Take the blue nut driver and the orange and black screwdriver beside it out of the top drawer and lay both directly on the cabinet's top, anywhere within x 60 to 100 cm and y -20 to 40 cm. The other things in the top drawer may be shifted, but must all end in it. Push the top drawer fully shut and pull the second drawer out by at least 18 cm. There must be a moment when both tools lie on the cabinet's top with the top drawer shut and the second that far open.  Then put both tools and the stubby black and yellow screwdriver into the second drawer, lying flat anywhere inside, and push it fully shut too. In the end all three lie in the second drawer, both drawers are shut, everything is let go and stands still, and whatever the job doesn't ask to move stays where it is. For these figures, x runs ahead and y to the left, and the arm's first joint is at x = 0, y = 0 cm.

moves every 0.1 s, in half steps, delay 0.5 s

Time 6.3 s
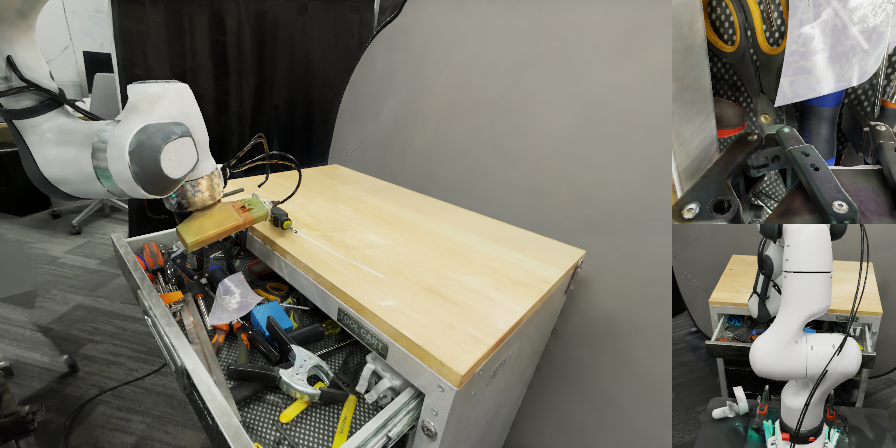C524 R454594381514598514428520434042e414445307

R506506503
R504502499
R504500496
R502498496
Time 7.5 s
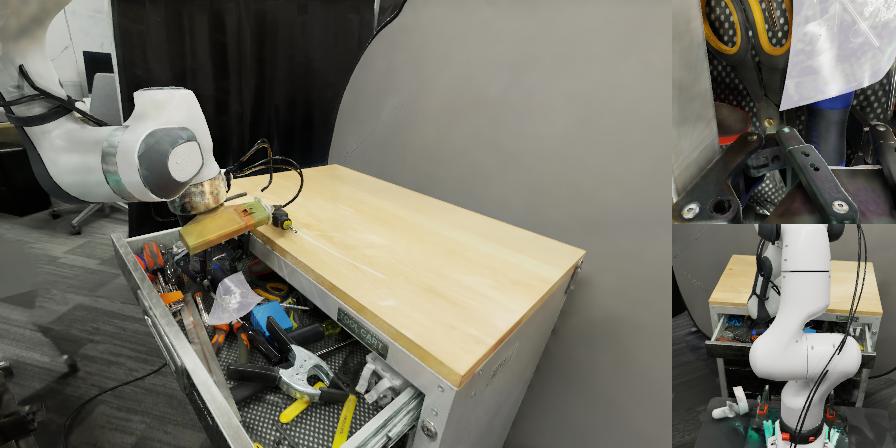C524 R454596383515598513426519435042e414447310

hold
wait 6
R497502497500500500460
R497502497500500500460
R499502499500500500461
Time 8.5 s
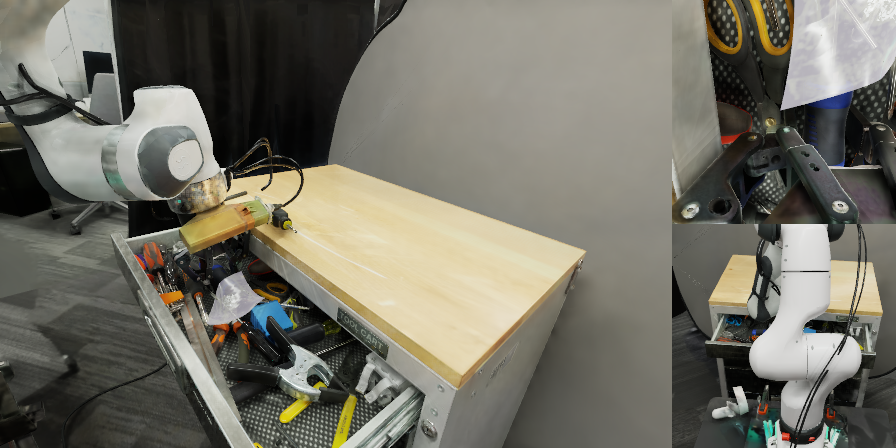C524 R454595383515598513426519435042e414446309

R499500499500500500465
R499500499500500500465
R499500499500500500465
hold
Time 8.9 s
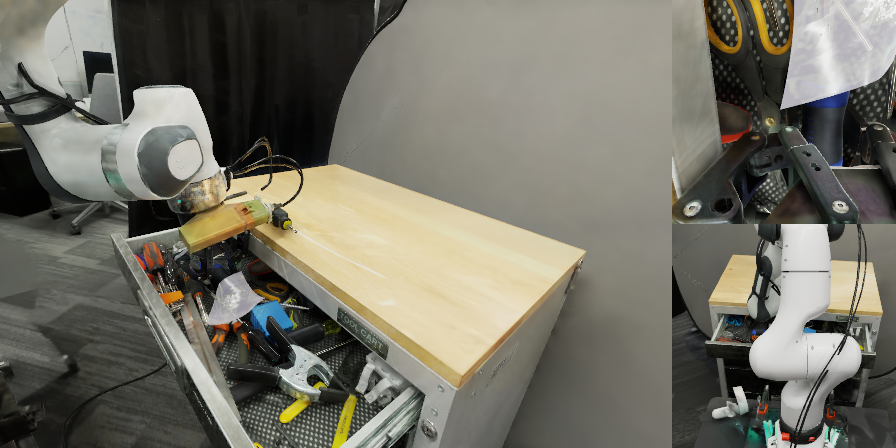C524 R454595383515598512426519435037e414446309

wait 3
R482494519
R464488538
R449478554
R440468565
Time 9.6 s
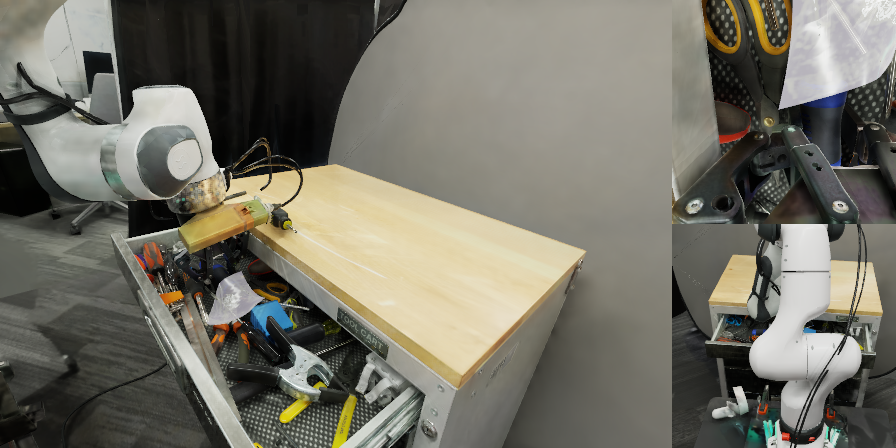C524 R454595383515598512426519435035e414446309

R451438559
R462414548
R476384530
R488360516
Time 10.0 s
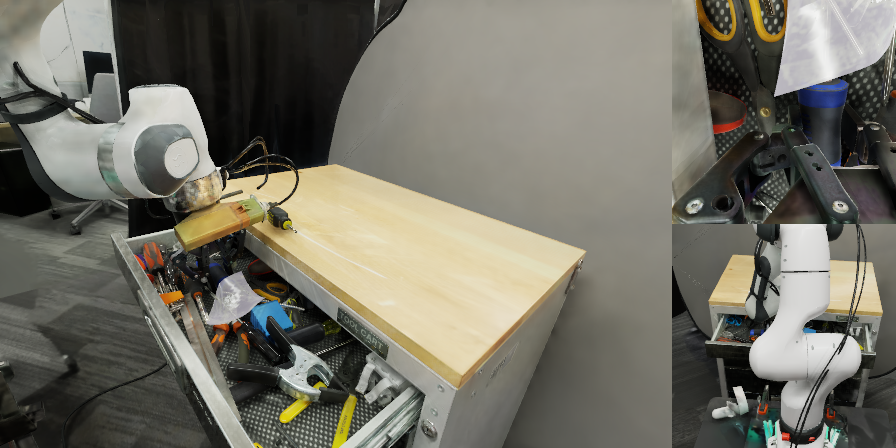C524 R450595385514598513427519435035e412445310

R495348507
R497344500
R495366494
R493390493
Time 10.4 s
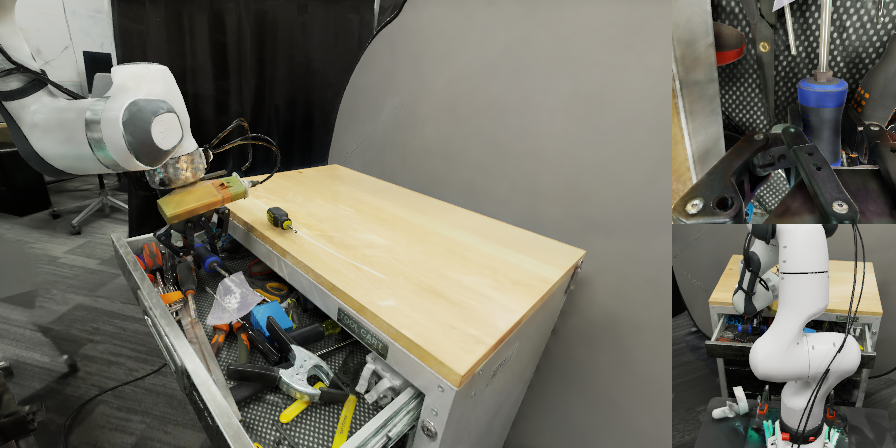C524 R443587392515598512427519434035e407443309

R495434494
R497468497501496504490
R499490501503496506490
R500500503503496506490
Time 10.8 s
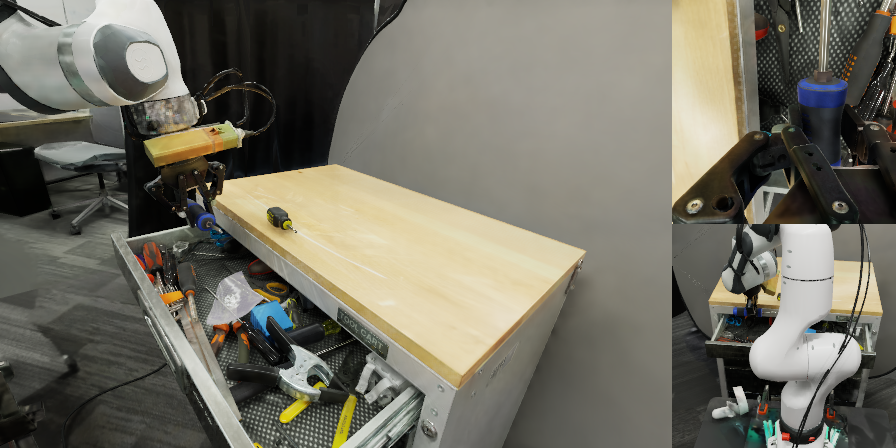C524 R441566395516598512426520436035e399435299

R500500506503496506490
R501498507503496506490
R502498509
R502496509
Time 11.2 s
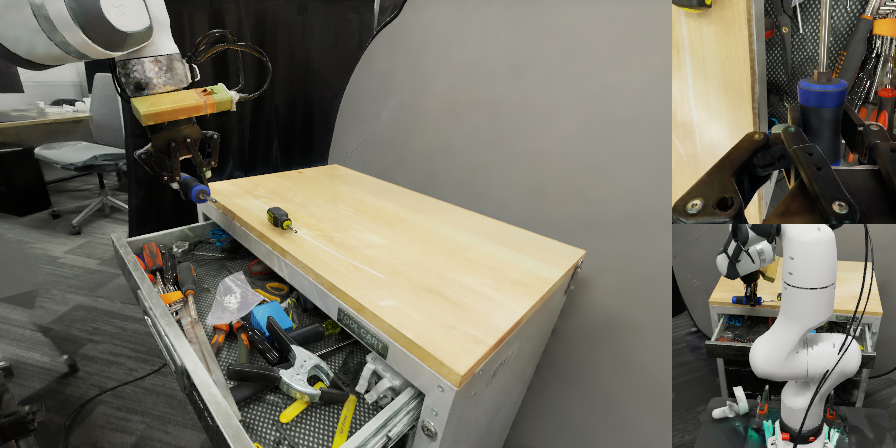C524 R440555393517598512426521436035e393431292

R502496509
R501496510
R502498509
R503500506
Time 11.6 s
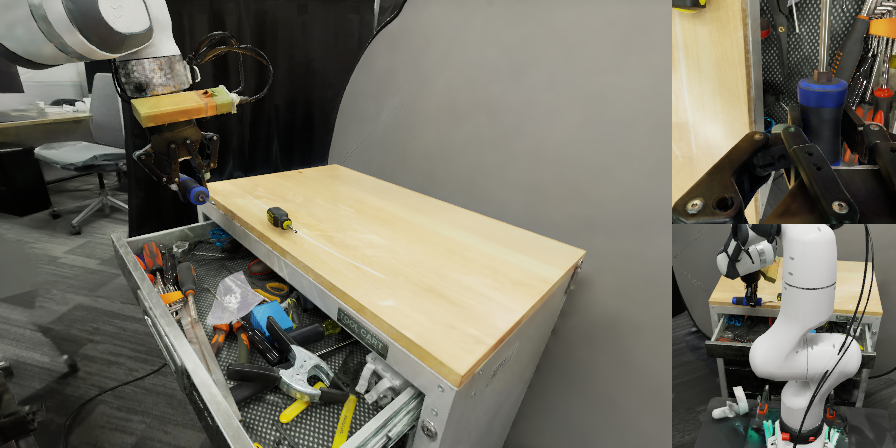C524 R440555393515598512426519436035e393431292

R501502504
R501504501
R501504501
R501504501
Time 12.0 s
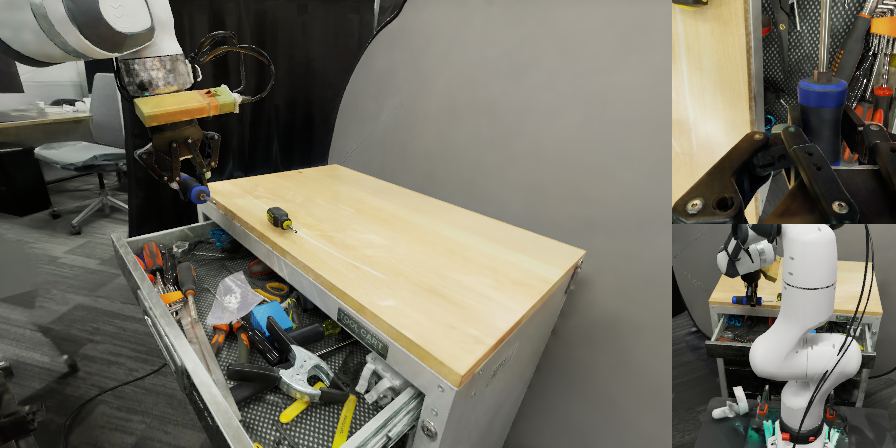C524 R440554393515598513426519435035e394431292

R501504501
R501504501
hold
hold
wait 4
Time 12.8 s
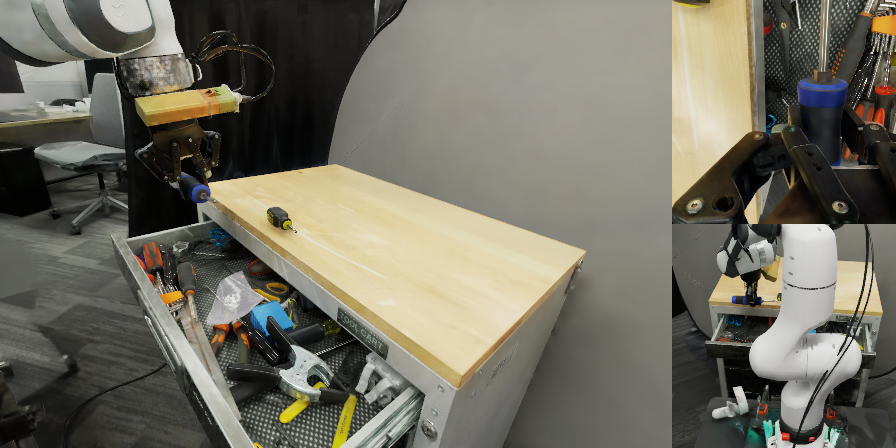C524 R440555394514598513426519435035e394431292

R517498525
R534498550
R540498556
R549502566
R555504569496500498490
R560502575494500497490
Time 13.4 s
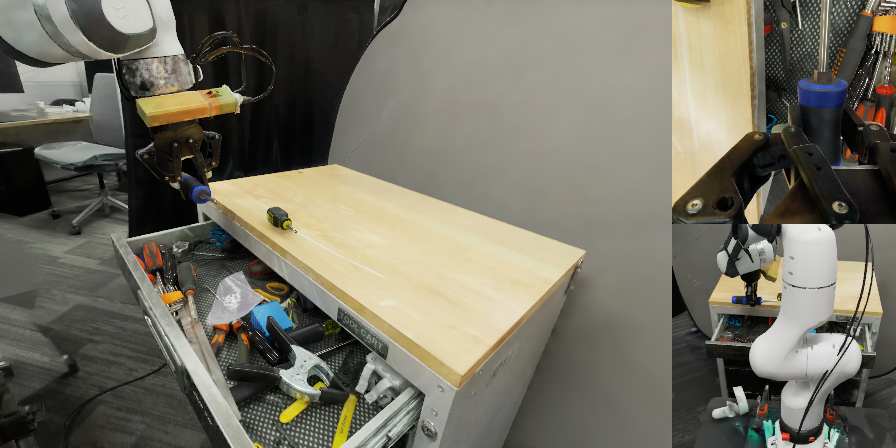C524 R441555394514598513426519435035e395432293

R550504560493500498490
R551504562493500498490
R552502566493500498490
R556500573492500497490
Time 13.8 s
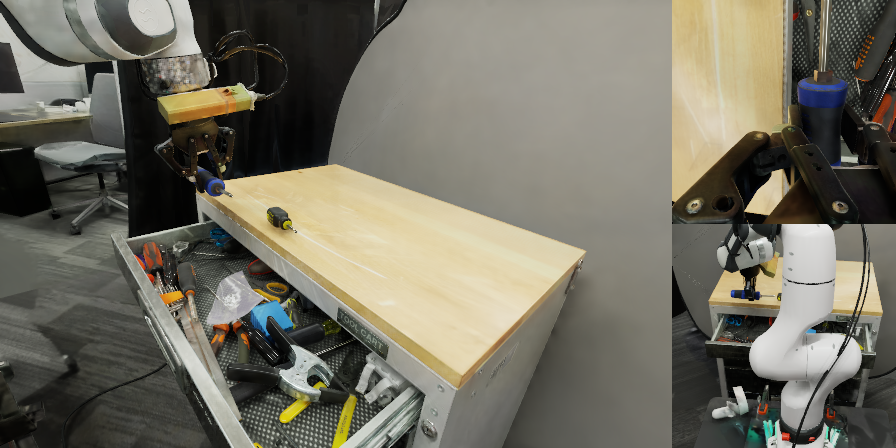C524 R446553403514598516426521436035e398434297

R547502560492500497490
R548504565493500495490
R550504570493500495490
R556502576493500495490
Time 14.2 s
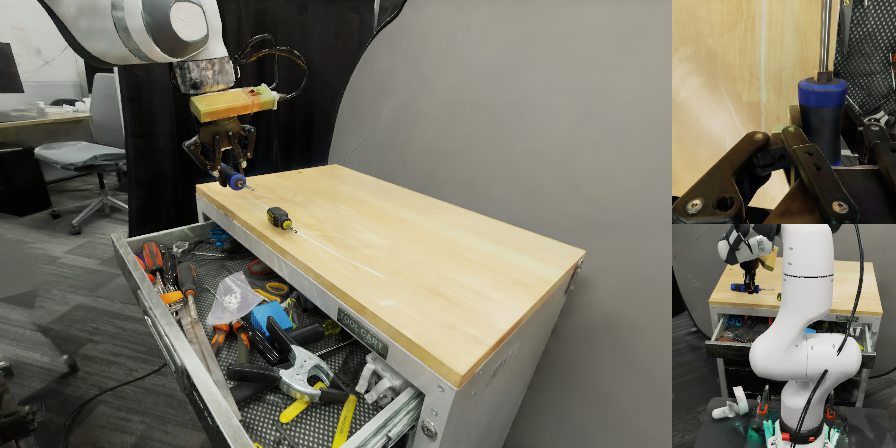C524 R454553414513598516425520437035e405440305

R547502563493498495490
R549510566493498495490
R552516569492498497490
R556518573492500497490
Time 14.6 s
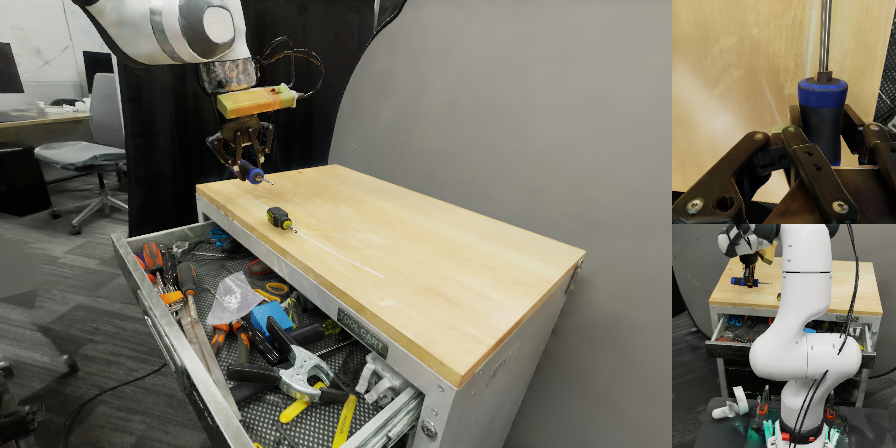C524 R461553423513598516425520438035e410446311

R549518563493500495490
R540532550493500495490
R529540535493500495490
R523542525492498494490
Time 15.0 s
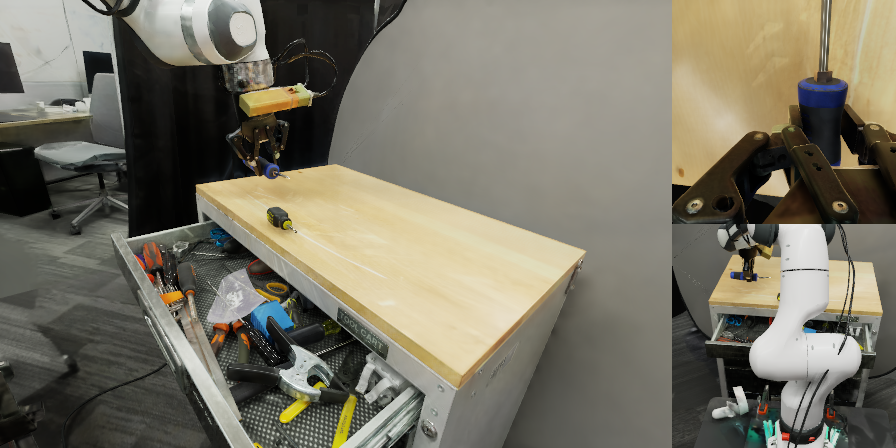C524 R467553433513598516425520438035e415454318

R519538518492498494490
R516530512492498494490
R512520508492500494490
R511516503493500495490
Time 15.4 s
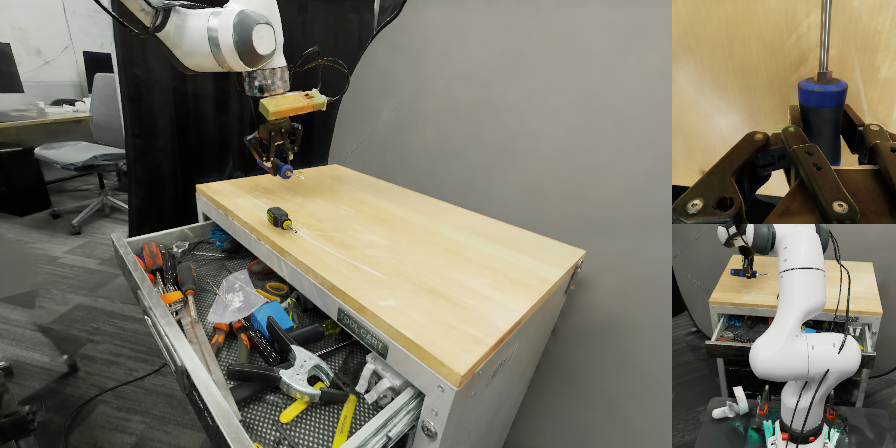C524 R473556441513598516424520438035e418464324

R508516500495500494490
R507518496492500494490
R506516497493498493490
R506516497493498493490
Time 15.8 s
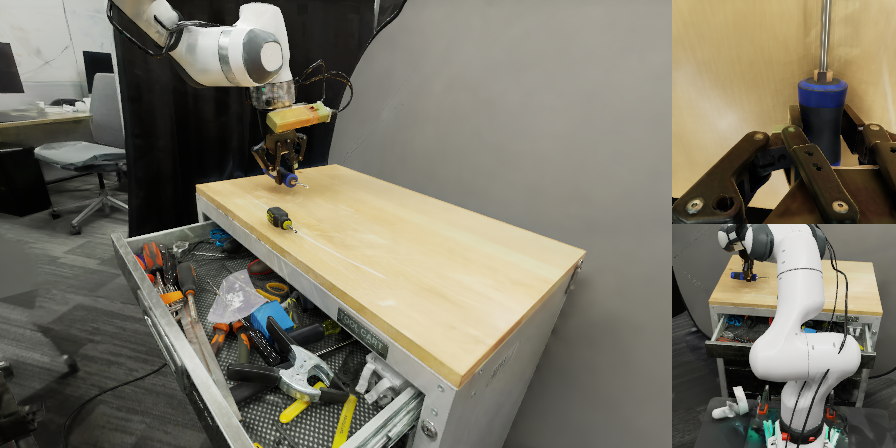C524 R475561444512598515424519438035e420470328

R506514497495498494490
R506510497495500494490
R506508497495500494490
R504508496495500494519
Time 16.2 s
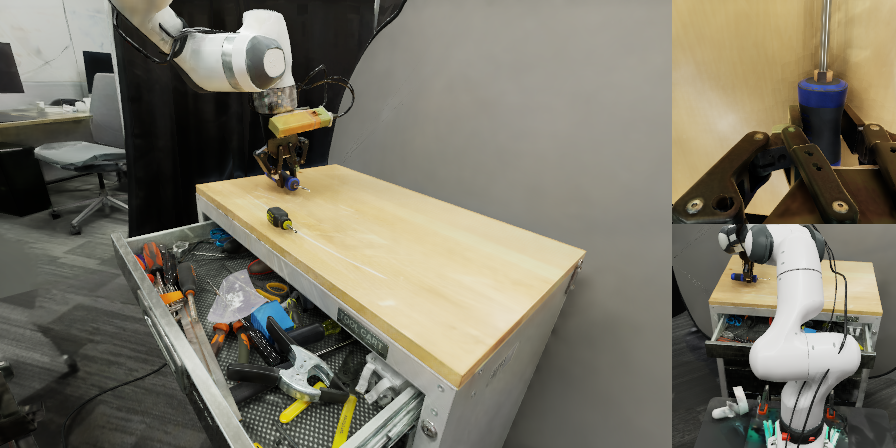C524 R476564444512598515424519438035e420472329

R503508497495498494519
R503508497495498494519
R503508497495498494512
R502506496495500494500
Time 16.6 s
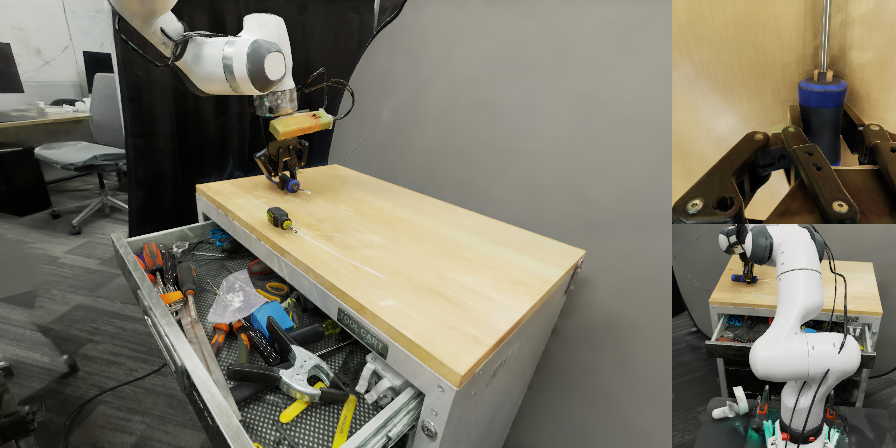C524 R476564444512598515424519438035e420472329

R500504497
R500502497
R500500497
R502498496
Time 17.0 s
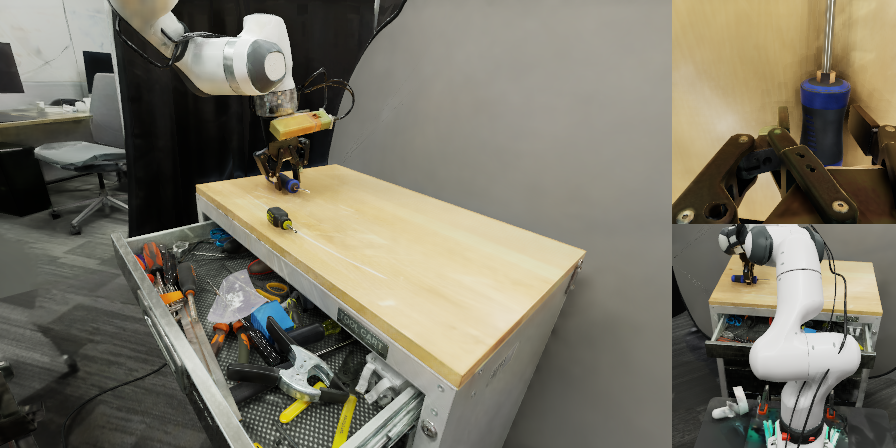C524 R476565445514598514425520437055e420473329

hold
hold
hold
hold
